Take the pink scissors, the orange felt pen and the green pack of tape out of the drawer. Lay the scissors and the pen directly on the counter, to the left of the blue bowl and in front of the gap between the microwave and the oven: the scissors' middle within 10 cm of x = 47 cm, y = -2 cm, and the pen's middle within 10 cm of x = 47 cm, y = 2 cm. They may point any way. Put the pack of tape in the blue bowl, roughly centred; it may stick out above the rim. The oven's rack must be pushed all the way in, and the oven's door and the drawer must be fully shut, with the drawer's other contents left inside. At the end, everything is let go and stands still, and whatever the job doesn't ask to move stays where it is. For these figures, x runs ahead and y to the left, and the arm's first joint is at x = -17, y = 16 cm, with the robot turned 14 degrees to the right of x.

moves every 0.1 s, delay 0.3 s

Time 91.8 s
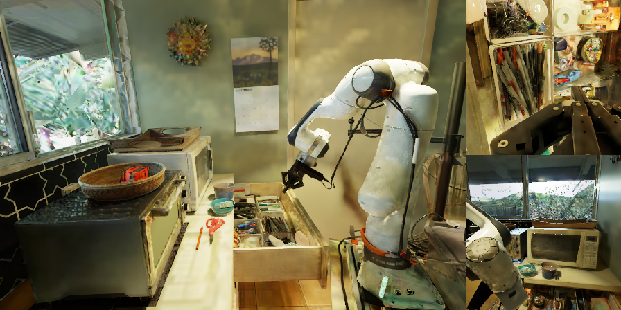C513 R562615514447585504415447503000e615490418

R529502539502497507500
R523501535502498505500
R525502536502498505500
R525502537502498506500
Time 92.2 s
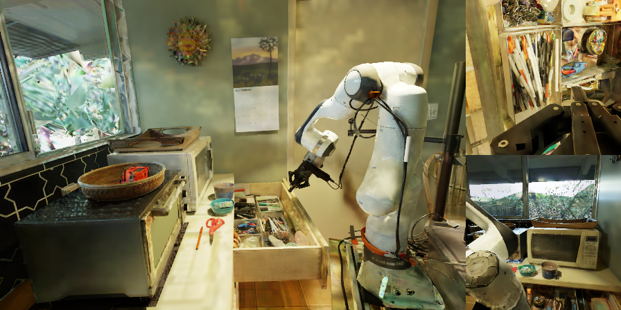C513 R571617520443582503418443503000e613491424

R530503540502498507500
R524502535502498505500
R526505536502498505500
R526507537502498506500
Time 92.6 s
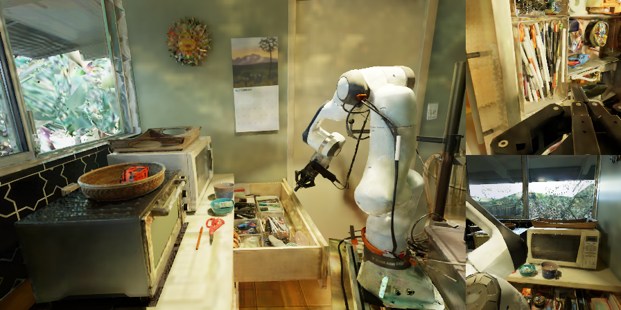C513 R581618528438579502421438503000e611494432

R530508541501498507500
R524507535502498505500
R523515535502498505500
R519522535502498505500
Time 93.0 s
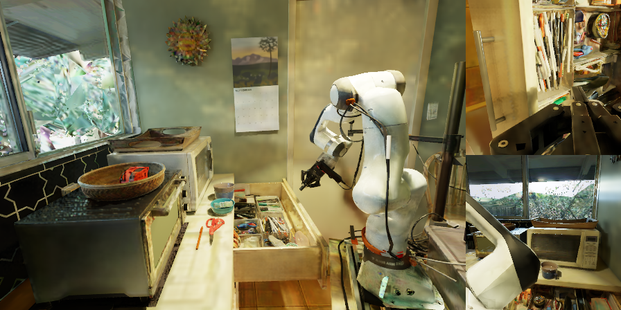C513 R590620534434575501425434504000e610497441

R518526535502498505500
R513535532502498504500
R506542529502498503500
R500540525502498502500
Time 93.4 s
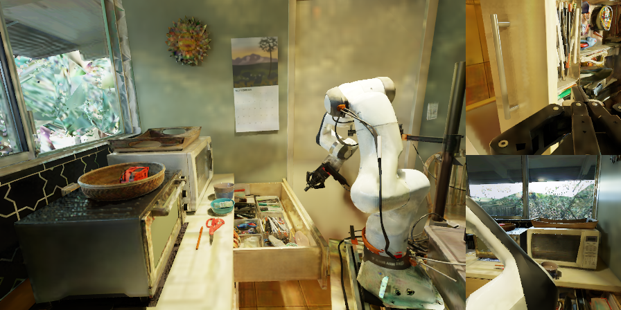C513 R597625539432573501427432504000e610502450

R494538522502498502500
R492533520503498502500
R492527519504498502500
R493523519504499502500
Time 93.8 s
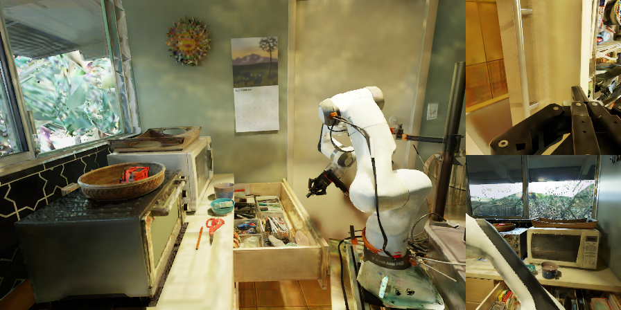C513 R600637543431572500428431504000e609510460

R495518519504499501500
R494514518504500501500
R493510518504500501500
R492508517504500501500
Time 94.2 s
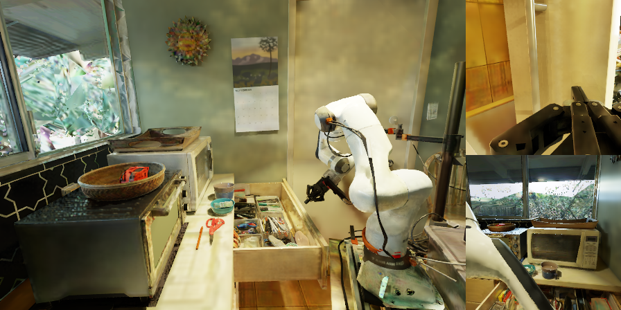C513 R598647544430572498428430504000e607516466

R491507517504500501500
R491507516504500501500
R491507516504500501500
R493505516504500501500
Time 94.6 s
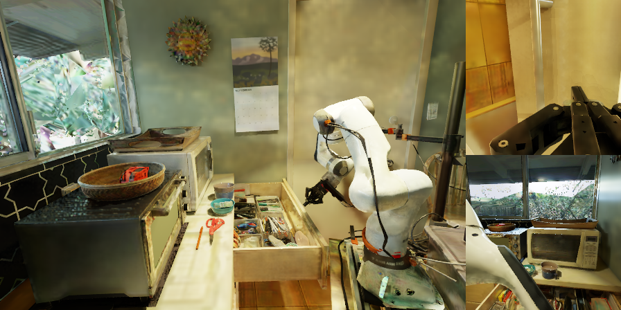C513 R597650544430571498429430504000e607519468

R495503516505501501500
R497501516505501500500
R498500515504501500500
R497499514504500501500
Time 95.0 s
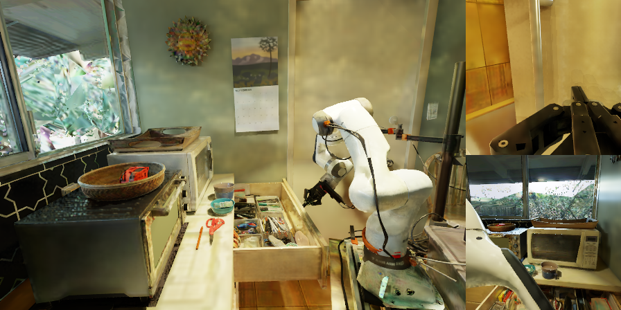C513 R595652545430571497429430504000e606520469

R497499513504500501500
R498499512503500501500
R499500508
R500501505
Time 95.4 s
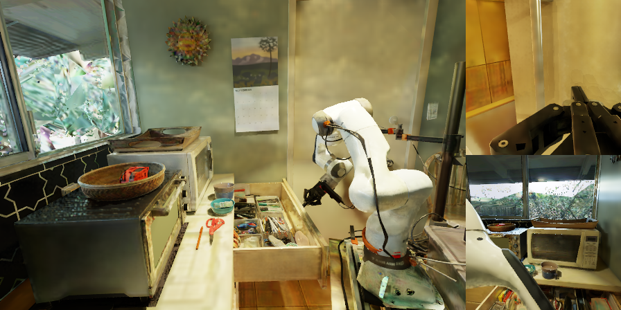C513 R595651546430571499429430502000e606520469

R500501502
hold
hold
hold
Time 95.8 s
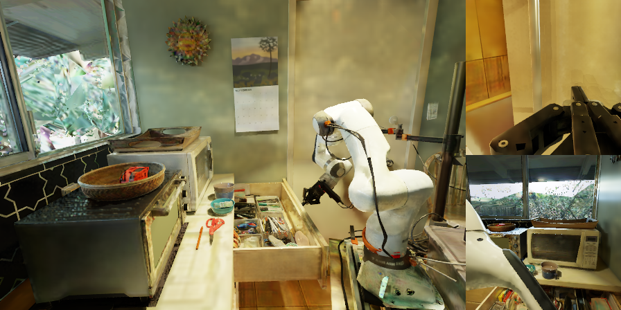C513 R595651548429571500429429501000e607520469

hold
R493499499
R487499499
R481500499
R478499499
R471499499
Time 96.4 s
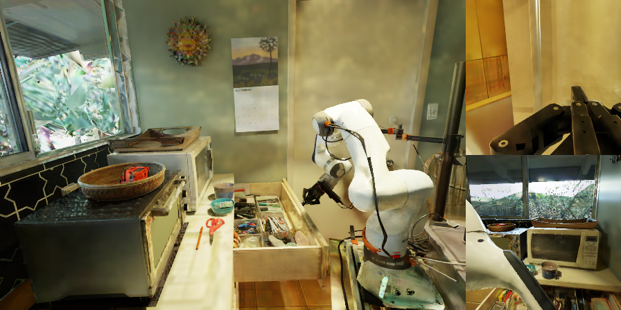C513 R593652549429571500429429501000e607521470

R460497497
R445496496
R432495495
R430494493498500502500
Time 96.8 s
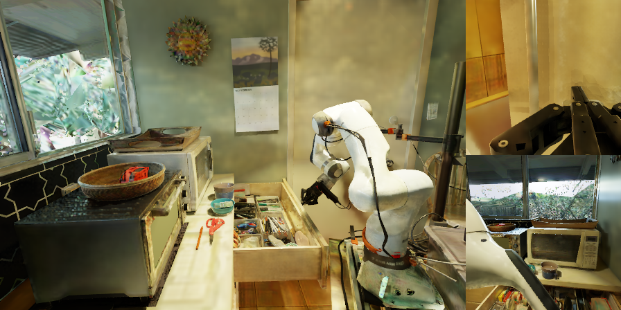C513 R592653550431572502428431500000e606521470

R425492492497500503500
R424491491497500503500
R431491490497500503500
R434491490497500502500
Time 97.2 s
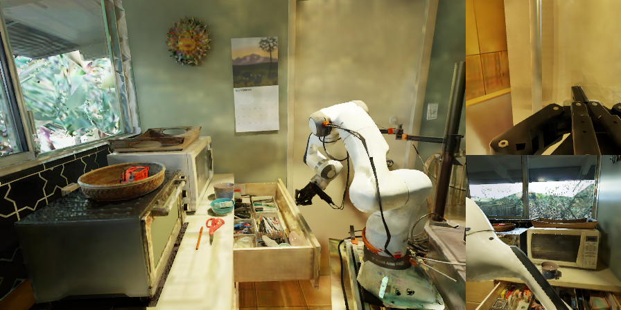C513 R582654551431573502427431499000e603521469

R435491490497500502500
R441491491497501502500
R439491491497500502500
R436491491497500502500
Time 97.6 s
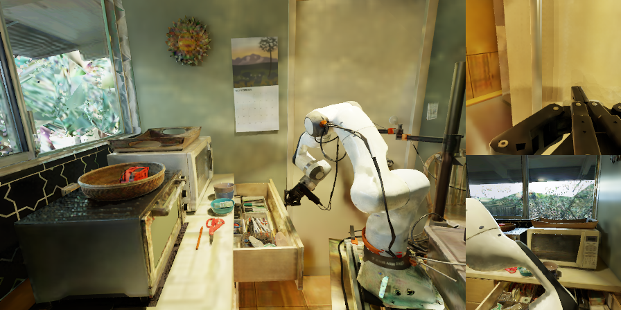C513 R566654551431572502428431499000e597521468

R438491491497500502500
R434491491497500502500
R431491491496500503500
R433492492496500503500
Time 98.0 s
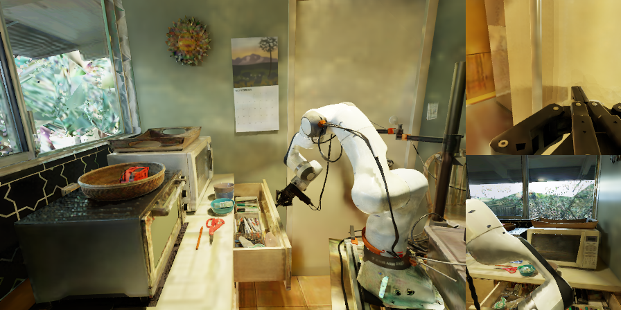C513 R554654551431573503427431499000e593521466

R431492492496499503500
R430493493497499503500
R434493493497499503500
R432493494497500503500
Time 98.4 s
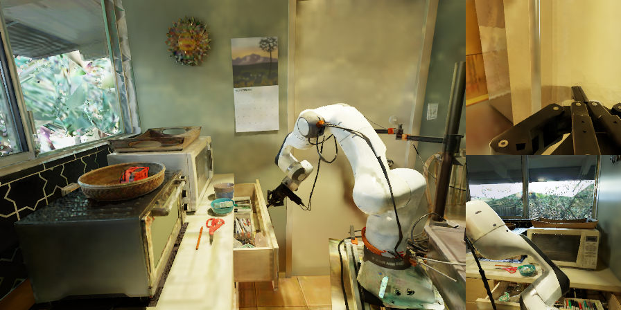C513 R542654551432573503427432500000e589522465

R431493494497500503500
R434494494497500503500
R432494494497500503500
R430494494497500503500
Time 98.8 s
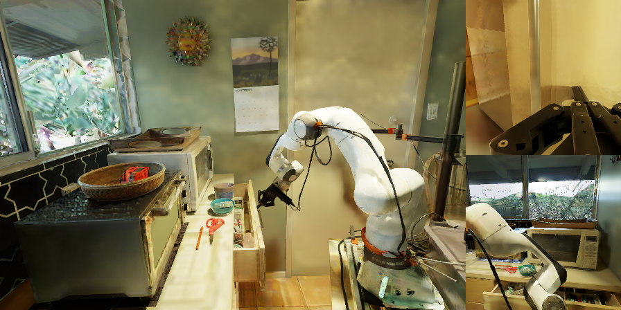C513 R527653551431573503427431500000e584525465

R434494494497500502500
R436494494497500502500
R440494494498499502500
R449494494498499502500
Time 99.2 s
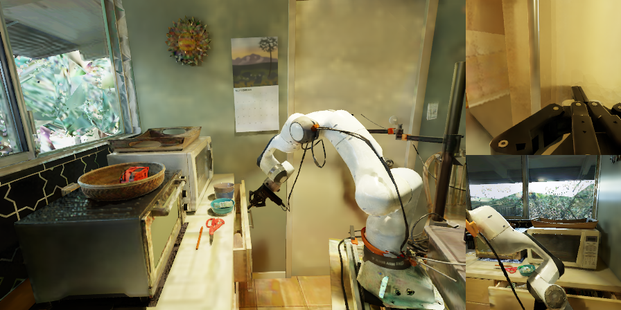C513 R515654551431572503428431500000e580527464

R455494494498499502500
R461494495498500502500
R465495495
R471495495
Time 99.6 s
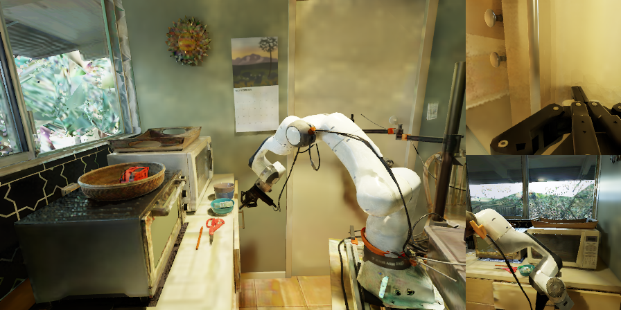C513 R503653551431572502428431500000e576531464

R472495495
R471495495
R468495495
R465495495
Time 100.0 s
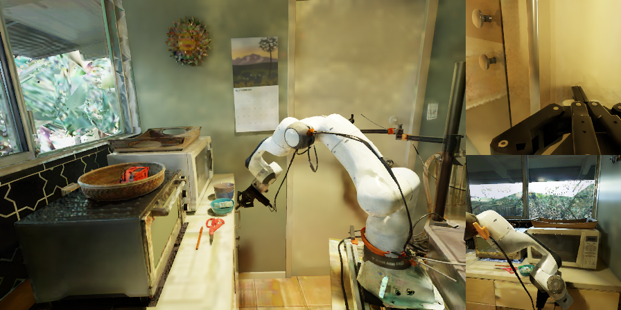C513 R500653551430572502428430500000e575532464

R462495495
R462495495
R462494494
R462494494
R462493494498498502500
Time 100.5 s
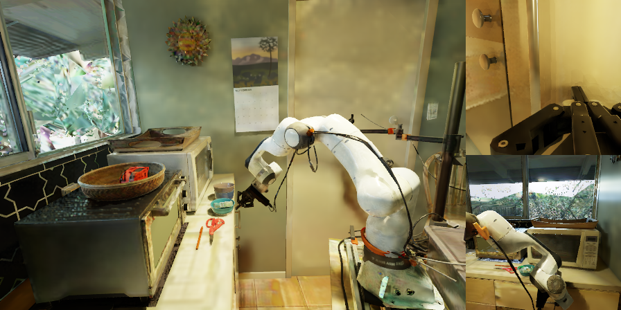C513 R500654551431572503428431501000e575532464

R462493494498498502500
R462493493498498502500
R462493493498498502500
R462493493498498502500
R462493493498498502500
R462493493498498502500
R462493493498498502500
R462493493498498502500
R462493493498498502500
R462493493498498502500
R500500500500500500500
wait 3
R511491496499499501500
R523482493498498502500
R535473492498498502540
R545465490498497502540
R550460487499497501540
R552459484499497500540
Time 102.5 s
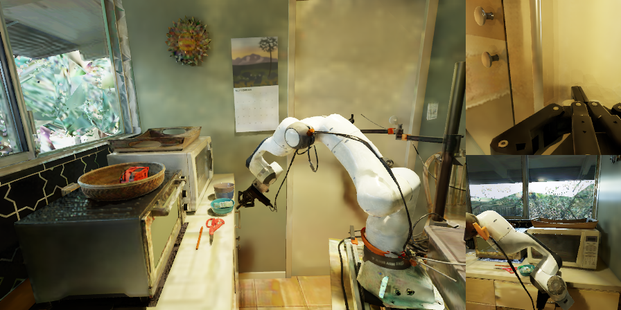C513 R503653553430571503429430502003e577530464

R538469481498497499540
R524479480498496499540
R512489480498496498540
R507496481498496498538
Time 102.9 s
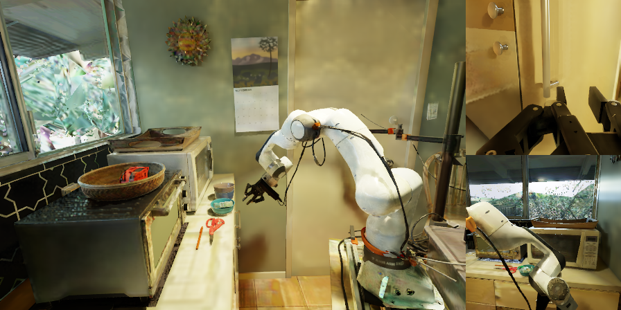C513 R516643554428570504430428502041e582524463

R505498483498496498529
R504497484499496498519
R504496488499497498510
R503495492
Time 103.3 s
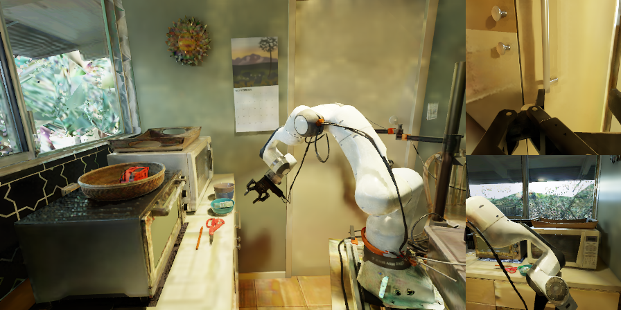C513 R518641552428570503430428502079e584520461

R502496496
R501498499
hold
R500502501
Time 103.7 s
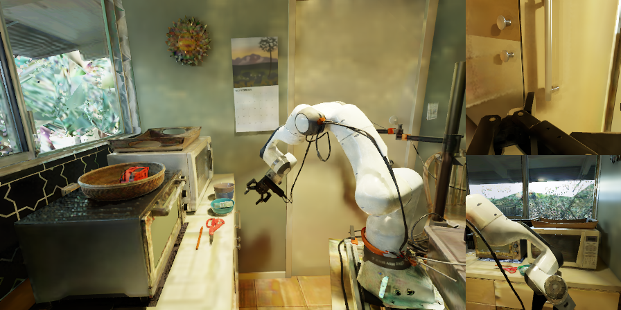C513 R519640549429571501429429500089e585519460

R500502502
R499502502
R499502502
R499502502
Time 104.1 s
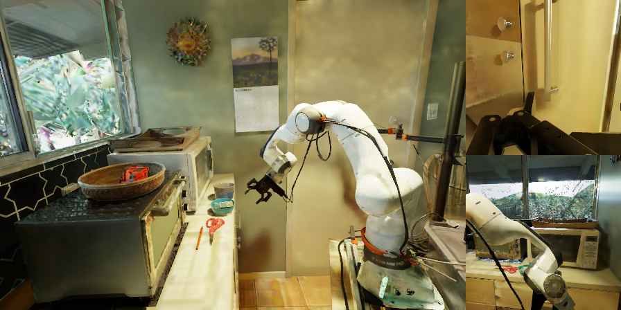C513 R519640549430571500429430500089e585518459

R499502502
R499502502
R499502502
R499502502
R499502502
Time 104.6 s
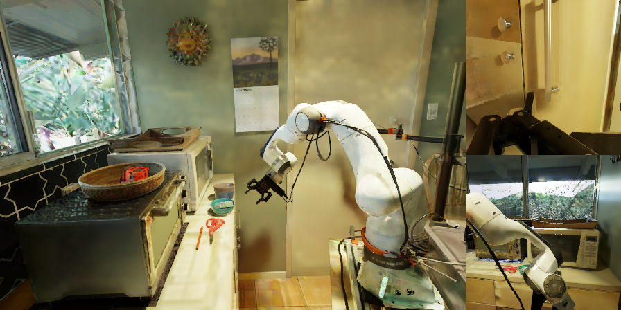C513 R519640549430571500429430501089e585518459

R499501502
R499501502
R499500502
R499500502
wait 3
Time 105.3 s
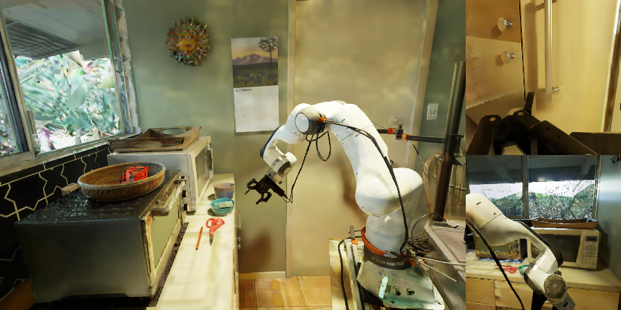C513 R519640549430571500429430501089e585518460

hold
hold
hold
hold
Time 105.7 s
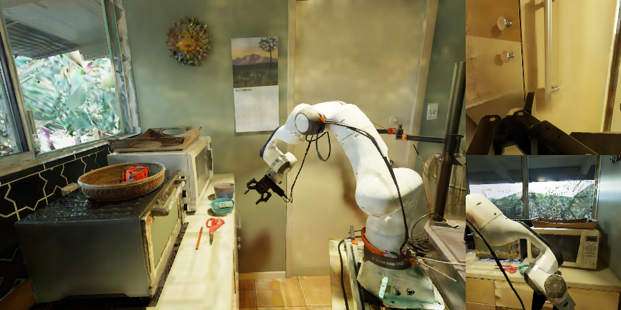C513 R519640549430571500429430501089e585519460

done
